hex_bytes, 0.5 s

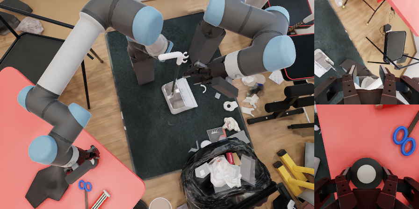R -278 835 -60, 15 97 -19, -77 0 -63, 56. L 123 646 238, -59 80 8, -77 -59 22, 45. Camera 1583, 0 98 21, 100 0 0

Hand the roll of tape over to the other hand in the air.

8287C065F80A80D7F397A8CE8A87D57E68147F178B
